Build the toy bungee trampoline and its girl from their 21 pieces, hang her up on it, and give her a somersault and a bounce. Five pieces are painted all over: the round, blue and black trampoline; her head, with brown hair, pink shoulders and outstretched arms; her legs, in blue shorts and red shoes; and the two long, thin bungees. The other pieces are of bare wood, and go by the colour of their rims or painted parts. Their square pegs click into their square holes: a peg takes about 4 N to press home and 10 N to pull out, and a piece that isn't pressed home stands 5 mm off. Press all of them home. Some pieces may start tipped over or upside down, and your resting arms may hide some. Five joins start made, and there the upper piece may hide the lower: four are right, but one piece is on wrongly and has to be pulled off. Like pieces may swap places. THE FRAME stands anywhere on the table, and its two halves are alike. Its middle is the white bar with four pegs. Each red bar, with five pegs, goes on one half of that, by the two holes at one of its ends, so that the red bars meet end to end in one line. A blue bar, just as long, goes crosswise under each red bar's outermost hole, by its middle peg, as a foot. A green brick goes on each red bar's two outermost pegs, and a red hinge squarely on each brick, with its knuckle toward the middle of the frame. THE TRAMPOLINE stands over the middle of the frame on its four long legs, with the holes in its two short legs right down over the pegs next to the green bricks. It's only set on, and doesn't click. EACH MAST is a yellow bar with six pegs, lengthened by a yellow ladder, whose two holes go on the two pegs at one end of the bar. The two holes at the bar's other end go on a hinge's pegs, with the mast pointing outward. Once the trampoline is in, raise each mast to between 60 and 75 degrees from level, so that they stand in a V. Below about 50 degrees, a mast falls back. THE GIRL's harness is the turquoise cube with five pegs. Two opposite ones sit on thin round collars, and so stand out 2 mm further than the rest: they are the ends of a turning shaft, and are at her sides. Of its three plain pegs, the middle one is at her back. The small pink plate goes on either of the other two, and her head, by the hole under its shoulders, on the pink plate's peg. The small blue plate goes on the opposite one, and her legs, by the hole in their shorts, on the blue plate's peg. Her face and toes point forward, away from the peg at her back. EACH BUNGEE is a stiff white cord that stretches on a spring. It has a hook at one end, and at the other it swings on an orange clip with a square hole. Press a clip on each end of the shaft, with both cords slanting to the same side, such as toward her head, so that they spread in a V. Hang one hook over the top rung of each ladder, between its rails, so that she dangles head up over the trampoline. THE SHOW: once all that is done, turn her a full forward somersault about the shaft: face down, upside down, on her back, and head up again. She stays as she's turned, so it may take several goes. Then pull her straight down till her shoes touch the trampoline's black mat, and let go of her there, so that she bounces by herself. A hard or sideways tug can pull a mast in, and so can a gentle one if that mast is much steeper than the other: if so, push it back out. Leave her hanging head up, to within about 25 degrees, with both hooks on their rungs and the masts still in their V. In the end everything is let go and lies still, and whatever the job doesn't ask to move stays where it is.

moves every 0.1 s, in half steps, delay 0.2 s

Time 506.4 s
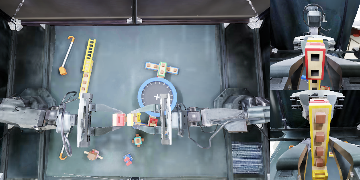C583 R494633246400500500500500600031 L489625246600500499501502600030

L506502499
L506500499
L504500501
hold
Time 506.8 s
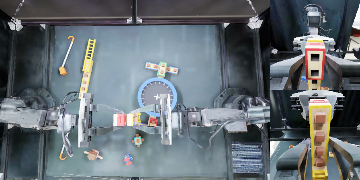C583 R494633246400500500500500600030 L489626246600500498502501600030

hold
hold
L504500501
L506500499
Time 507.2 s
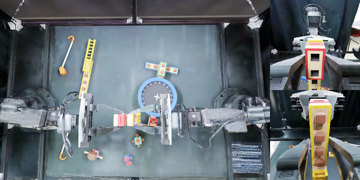C583 R494633246400500500500500600030 L489626245600500498502501600030

L507498500
L507500500
L507500500
L507498500
L507500500
L507498500
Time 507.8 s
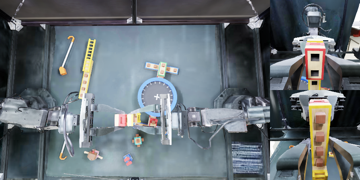C583 R494633246400500500500500600030 L490626245600500498502501600030

L506498502
L509498501
L510500500
L510498500
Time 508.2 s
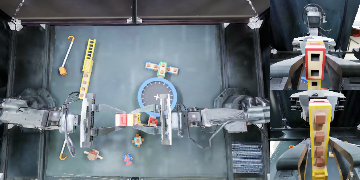C583 R494633246400500500500500600031 L491625245600500498502501600030

L508500499
L500500500
L500500500
hold
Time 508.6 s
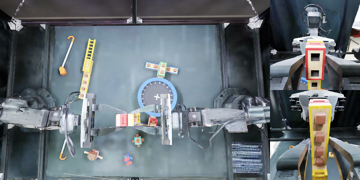C583 R495633246400500500500500600030 L491625245600500498502502600030

hold
L500500500
L498500499
L498500499500500500520
L497500500500500500520
L497500500500500500516
L498500499
L498500499
L498500499
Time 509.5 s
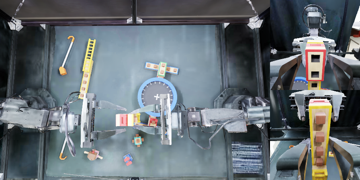C583 R494633246400500500500500600030 L491625245600500499501502600049

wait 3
L474500501
L457500501
L450502498
L465508497
L471512496
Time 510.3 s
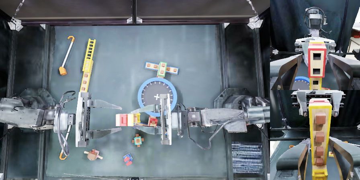C583 R494633246400500500500500600031 L487624246600499499501502600049

L472514497
L474512496
L478512494
L479514495
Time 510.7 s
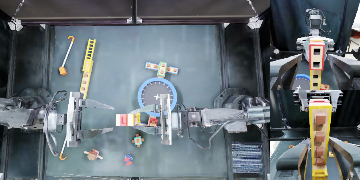C583 R494633246400500500500500600031 L482624246600498499501502600049

L481514496
L481512496
L482514497
L488512496
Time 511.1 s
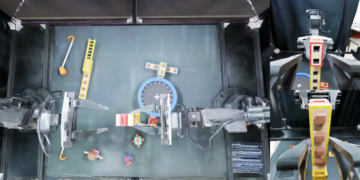C583 R494633246400500500500500600031 L479623246600498499501502600049

L494514495
L497514493
L499514494
L499514494
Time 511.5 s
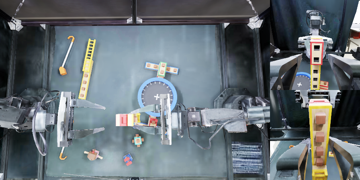C583 R494633246400500500500500600031 L476623246600498499501502600049

L500514497
L500514497
L500514497
L500512497
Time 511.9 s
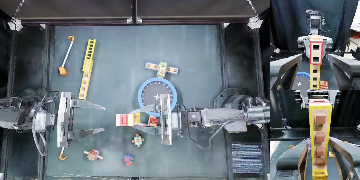C583 R494633246400500500500500600031 L476623246600498499501502600049

L500514497
L500514497
L500512497
L500514497
L500514497
L500514497
L500514497
L500514497
L500514497
L500514497
L500514497
L500514497
L500514497
L500514497
L500514497
L500514497
R499454504504502498490 L500512497
R498408506508500496490 L500514497
R499392512517498490490 L500514497
R501406516526494484490 L500514497
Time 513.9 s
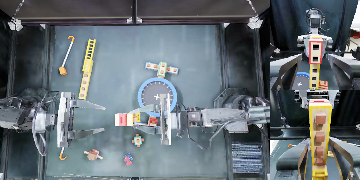C583 R494630246400502500500497600031 L476623246600498499501502600049

R500442520530494480490 L500514497
R501464523532494479490 L500512497
R501484526534494477490 L500514497
R503492527535494476490 L500514497
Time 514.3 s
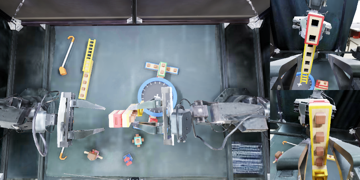C583 R493618249401513499496481598030 L476623246600498499501502600049

R502502528533492475490 L500514497
R500512530532492474490 L500514497
R501522533530492472490 L500514497
R503526537528492471490 L500514497
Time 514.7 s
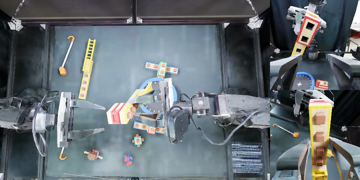C583 R494618254404529499488461591030 L476623246600498499501502600049

R505530538528492471490 L500514497
R508532540528490471490 L500514497
R509534541527490470490 L500514497
R511536545526490467490 L500514497
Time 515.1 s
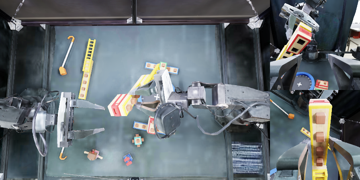C583 R495622260410544501476449583030 L476623246600498499501502600049

R514538545525488469490 L500514497
R519542546524488468490 L500514497
R522542548522488466490 L500514497
R524542549522486466490 L500514497
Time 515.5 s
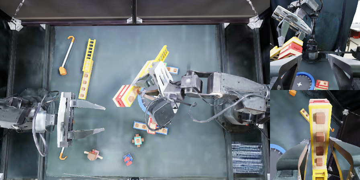C583 R498630269422562505457441568030 L476623246600498499501502600049

R527544552520486465490 L500514497
R530546551517486463490 L500514497
R534546552514486463490 L500514497
R537548551514484463490 L500514497
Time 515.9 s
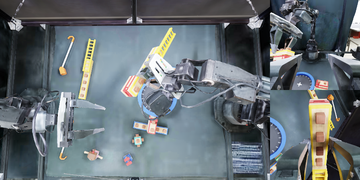C583 R502637277434575508442442557030 L476623246600498499501502600049

R540548551511484464490 L500512497
R542550551510484463490 L500514497
R528530533506490475490 L500514497
R531532532503490475490 L500514497
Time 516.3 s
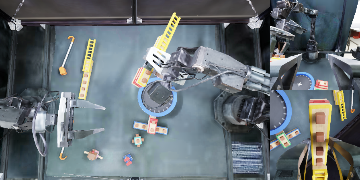C583 R510647287455589510422455544031 L476623246600498499501502600049

R535538533502486470490 L500512497
R530532530500490476490 L500512497
R535534530500490476490 L500514497
R541540532498486472490 L500514497
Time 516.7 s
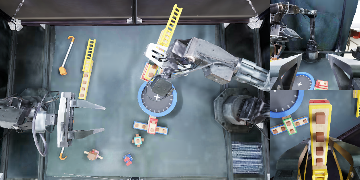C583 R515653293468594510413467537031 L476623246600498499501502600049

R534536527499488474490 L500514497
R536542529498490476490 L500514497
R539546528496488475490 L500512497
R540548527494488474490 L500514497
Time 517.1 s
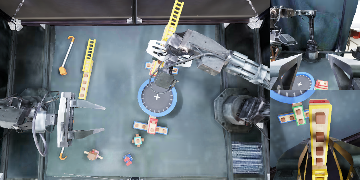C583 R522661299484598508406482530031 L476623246600498499501502600049

R531550518495492479490 L500514497
R522546511497494488490 L500514497
R518542503497496490490 L500512497
R514536501496496492490 L500514497
